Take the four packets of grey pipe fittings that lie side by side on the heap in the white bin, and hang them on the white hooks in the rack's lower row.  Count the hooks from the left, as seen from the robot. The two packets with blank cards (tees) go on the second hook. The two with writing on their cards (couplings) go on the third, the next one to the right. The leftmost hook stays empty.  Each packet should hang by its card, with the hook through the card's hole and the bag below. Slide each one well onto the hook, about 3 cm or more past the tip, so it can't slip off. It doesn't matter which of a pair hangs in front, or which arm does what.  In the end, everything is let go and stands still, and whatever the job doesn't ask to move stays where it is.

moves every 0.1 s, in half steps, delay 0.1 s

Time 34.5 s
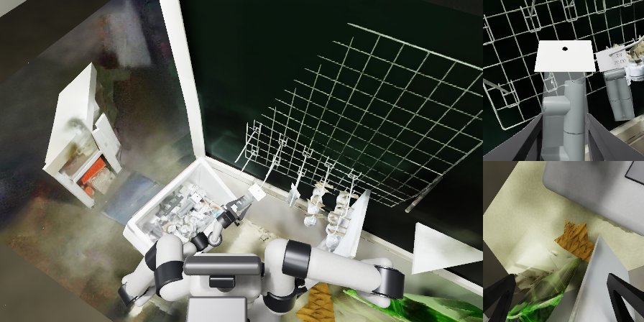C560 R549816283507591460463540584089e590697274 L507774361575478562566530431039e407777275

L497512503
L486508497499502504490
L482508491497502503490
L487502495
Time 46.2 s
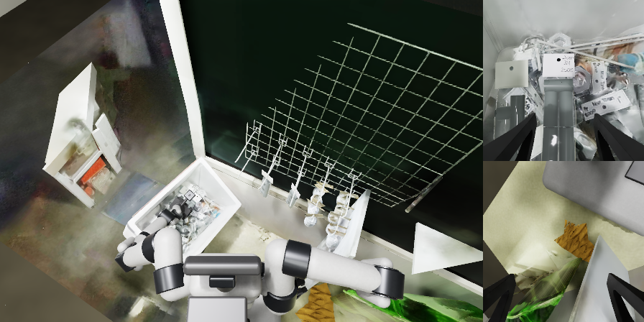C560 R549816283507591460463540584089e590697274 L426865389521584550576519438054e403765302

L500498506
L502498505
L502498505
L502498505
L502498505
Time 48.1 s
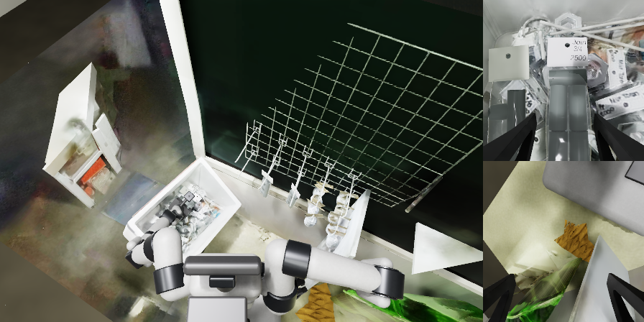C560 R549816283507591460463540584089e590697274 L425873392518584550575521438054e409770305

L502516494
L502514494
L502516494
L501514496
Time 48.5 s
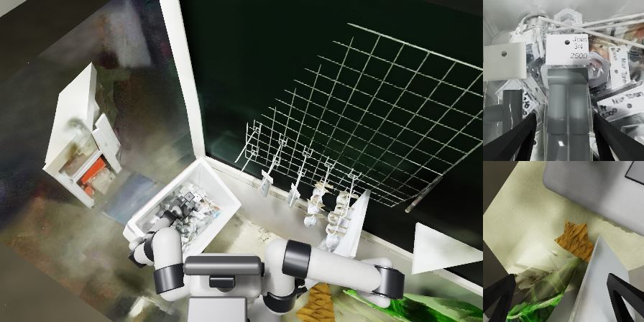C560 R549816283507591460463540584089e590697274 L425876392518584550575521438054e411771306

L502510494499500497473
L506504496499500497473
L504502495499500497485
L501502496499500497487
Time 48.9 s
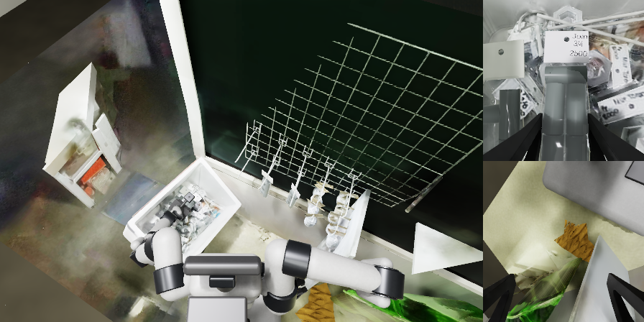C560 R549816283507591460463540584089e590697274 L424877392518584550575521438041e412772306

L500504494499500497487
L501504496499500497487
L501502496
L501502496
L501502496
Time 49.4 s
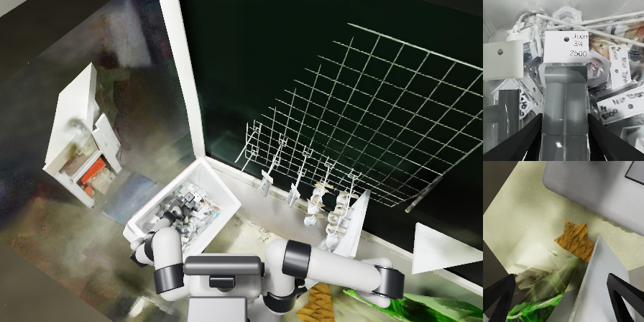C560 R549816283507591460463540584089e590697274 L425877392519584550576520438041e411772306

L503502497
hold
L501482498
L499462497
L492426499503502503490
L487404499505500504490
L513404490510506497490
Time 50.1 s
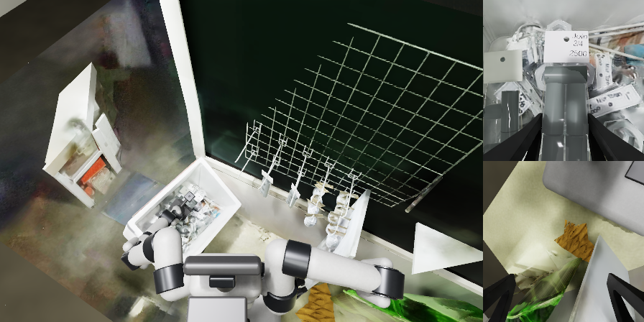C560 R549816283507591460463540584089e590697274 L428866389523584549576516437041e404766302

L539412483517510490490
L565428468519512484490
L572440460520512482490
L574444456518514481490
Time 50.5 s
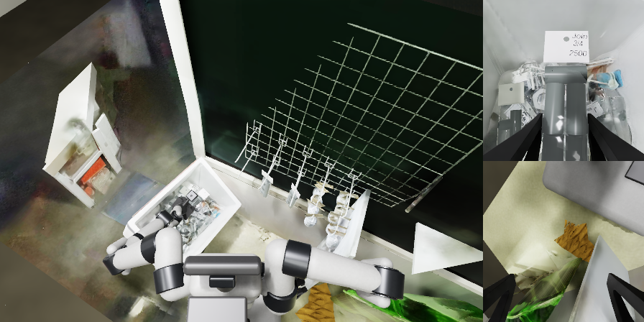C560 R549816283507591460463540584089e590697274 L439851385535575556572516433041e396758297

L573440463518514481490
L575436468521512480490
L578436467523512481490
L580438463522514483490
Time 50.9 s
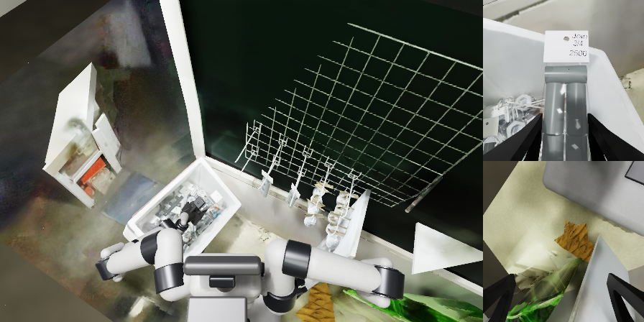C560 R549816283507591460463540584089e590697274 L459837376554559560566514427041e392755292

L579438465522514483490
L578434471525512482490
L579434469525512480490
L582434468525512480490
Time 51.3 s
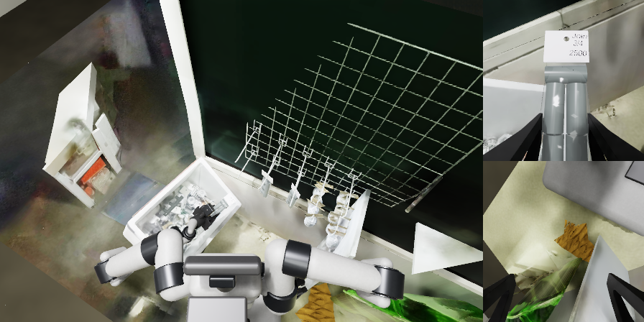C560 R549816283507591460463540584089e590697274 L475825368568541561560517422041e393757289

L583432471525510480490e514534476
L588428473526510478490e521544474
L588428473528510479490
L586428474529510481490
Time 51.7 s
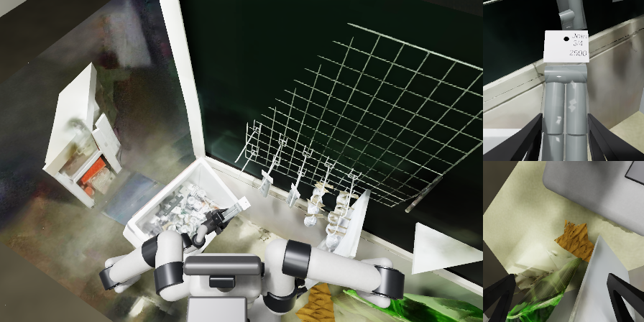C560 R549816283507591460463540584089e590697274 L491814361577524560556522420041e395762285

L587422477530508480490
L588424475529508477490e545558475
L586422479530508478490e552562471
L585424476530510480490
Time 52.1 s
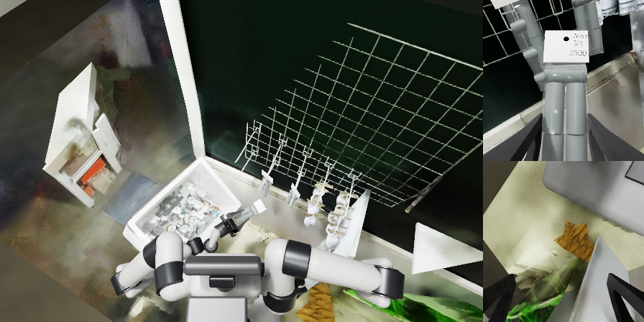C560 R549816283507591460463540584089e590697274 L508801355583502556553531421041e402772282

L580426478529510481490
L570438481524508484490
L561452483520508487490e556540484
L543464489515506489490e548534478
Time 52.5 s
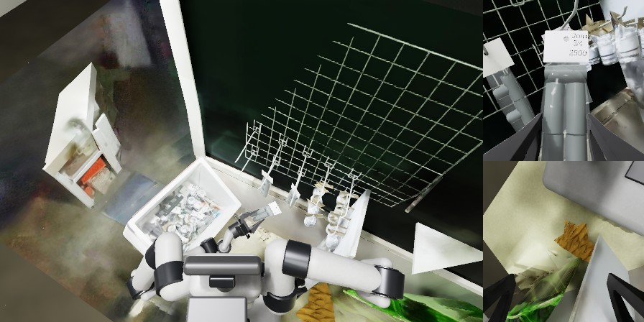C560 R549816283507591460463540584089e590697274 L525786349586480547551540423041e413781280

L528474494510502491490
L513490501507500499490
L506494502
hold
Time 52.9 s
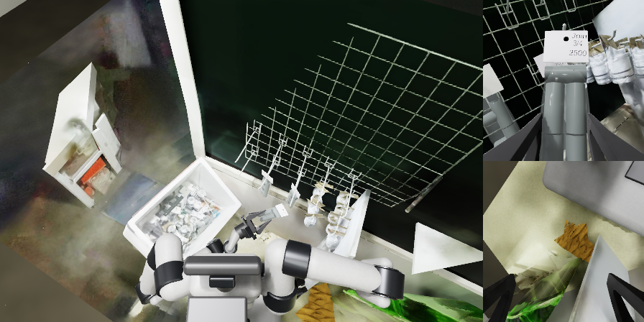C560 R549816283507591460463540584089e590697274 L528783348586475545552540424041e418785277

hold
L500498504
L500498504
hold
hold
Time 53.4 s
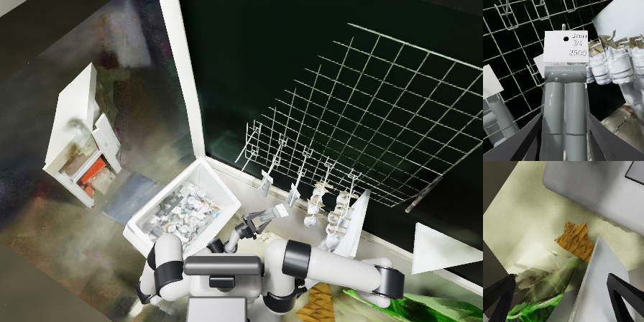C560 R549816283507591460463540584089e590697274 L529783348586475545552541425041e419785277

L506488500500496500490
L512476498500492500490
L517464496501492498490
L517460496500494494490e525514476
L513478501498494495490e528514473
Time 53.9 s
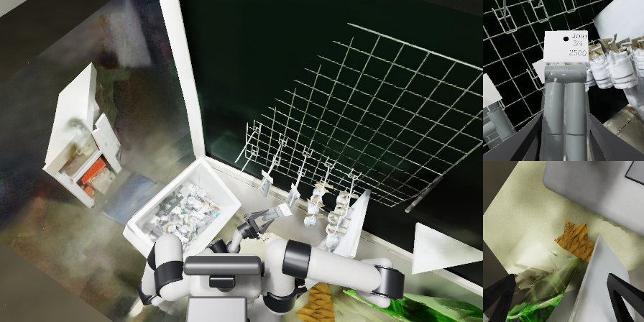C560 R549816283507591460463540584089e590697274 L531780347585476547553542427041e420785276

L510490502498494495490
L504500506499494497490
L501502507
L502506505498496499490
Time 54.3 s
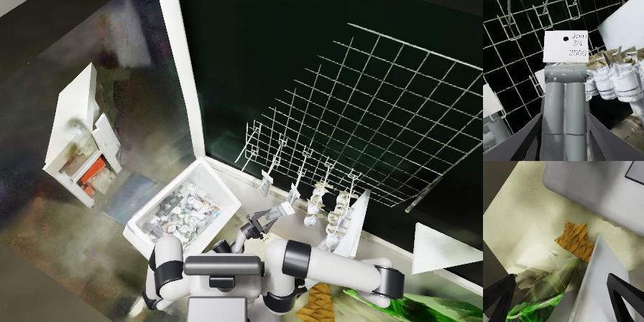C560 R549816283507591460463540584089e590697274 L534777347583473549556541428041e425788273

L500504506e520508478
L498502506499494497490e521508474
hold
L501494498
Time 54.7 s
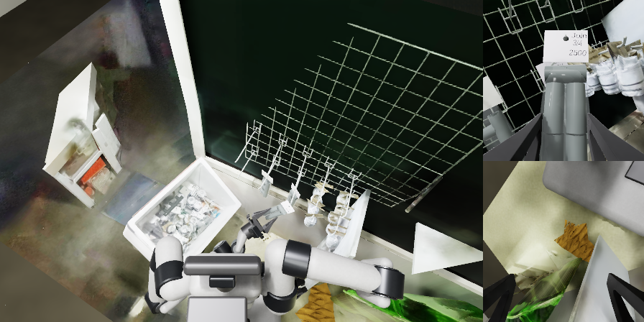C560 R549816283507591460463540584089e590697274 L534779349581474552558540429041e427789271

L500494500
L498496499
hold
hold
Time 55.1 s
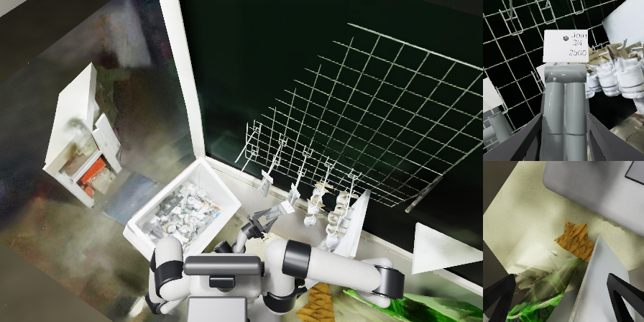C560 R549816283507591460463540584089e590697274 L534779349581473552558540429041e428789270

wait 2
L501498498497498501490
L501498496494496504490
L503500499497496503490
L502502501
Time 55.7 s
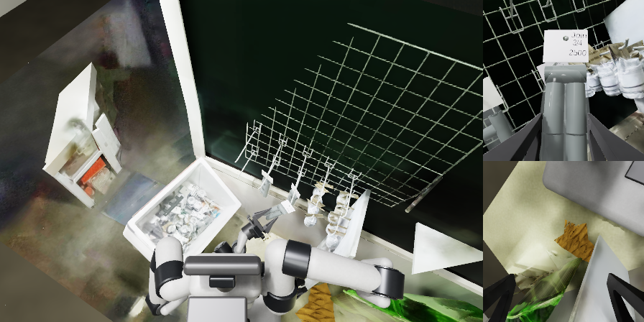C560 R549816283507591460463540584089e590697274 L534778349581475554559539430041e428789269

L503504503498496499490
L503506503e517504485
L503506503e520506482
Re501502503 L504506501e504502501
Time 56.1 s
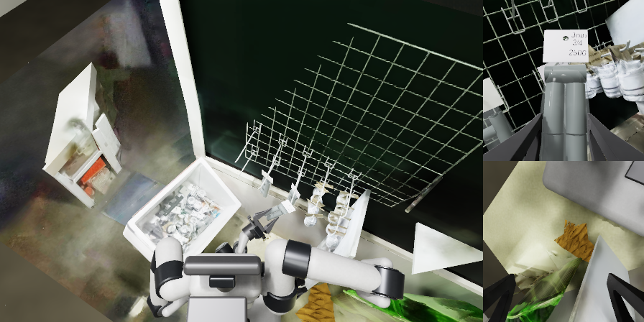C560 R549816283507591460463540584089e590697274 L535778348579475555561538430041e430789268

L503504503500498500490
L502506505
Re499500502 L503504503e498500510
L503502503500496500490
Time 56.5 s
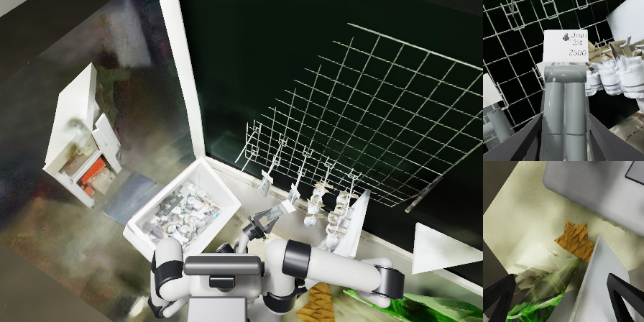C560 R549816283507591459463540584089e590697274 L535779349579475556561538431041e430790267

L501500503
L501502503
L501504503
L501504503
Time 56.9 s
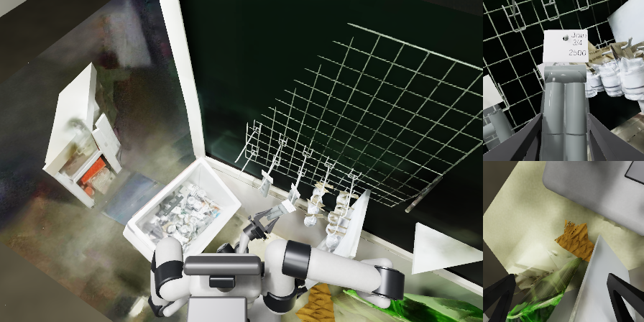C560 R550816283507591459464540584089e590697274 L535779349578474557562538432041e430790268

hold
hold
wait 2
L500504504
L501508509
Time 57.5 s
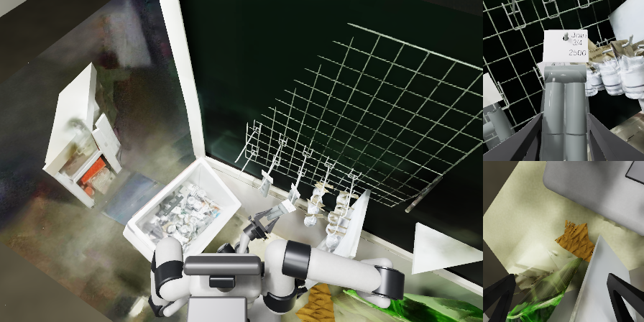C560 R549816283507591459464540584089e590697274 L535780349578475557562538432041e431790268

L503512514
L505510519e522508498
L511510526500502494490e533512503
L516508530502504490490
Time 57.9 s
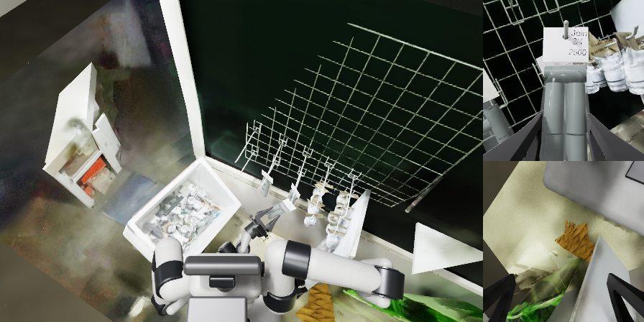C560 R549816283507591459464540584089e590697274 L537782353578474557563538432041e435791270

L522508532501506487490
L520506541503504488490
L515504538504502489490
L511506530504502491490
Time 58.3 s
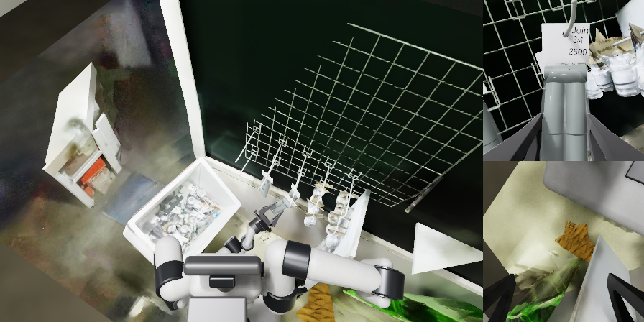C560 R549816283507591459464540584089e590697274 L541784358577467555564534431041e441793274

L506506522500502494490
L501504518
L498502510501500498515
L498500506501500498515
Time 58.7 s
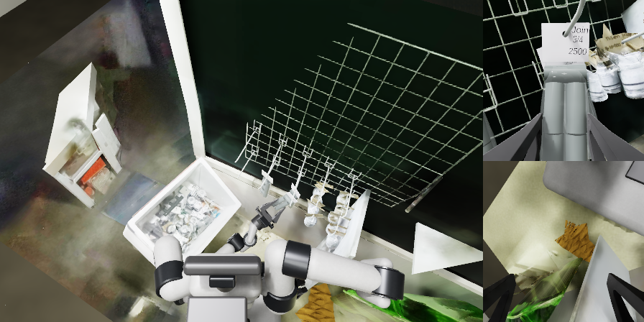C560 R549816283507591459464540584089e590697274 L543785362576464554565532431042e445793278

L497500503500500500512
L497498503
L497500503
L497500501
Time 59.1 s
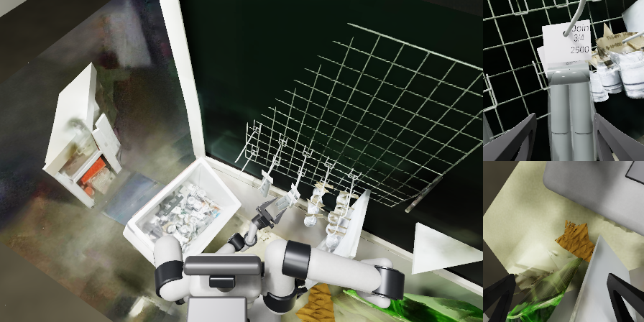C560 R549816283507591459464540584089e590697274 L543785362576464554565532431054e445793278

hold
L487490490
L473480481
L456470469496506499500
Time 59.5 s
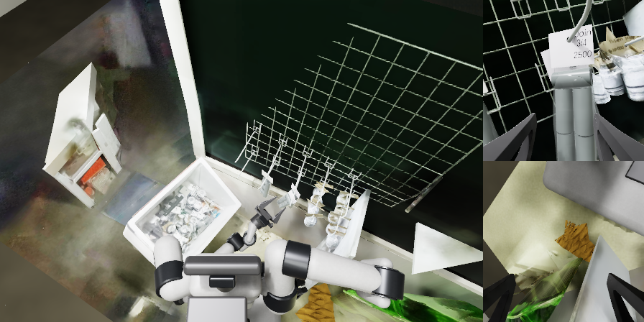C560 R549816283507591459464540584089e590697274 L541782362576463554565532431054e443793277

L449470460491512496500
L451470465486522492500
L457478472482528491500
L457480478483528493500
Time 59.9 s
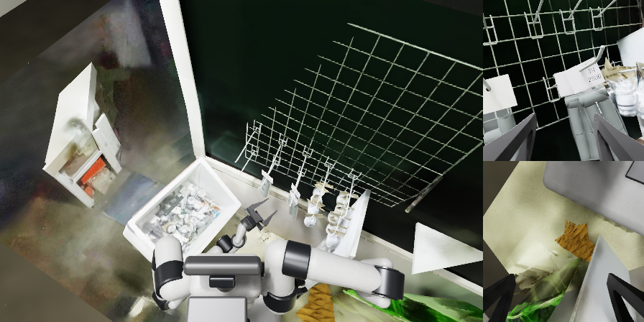C560 R549816283507591459464540584089e590697274 L531775355579462548559523422054e431790274

L457474483484526491500
L466480482486524492500
L472486484489520496500
L478490489493516497500
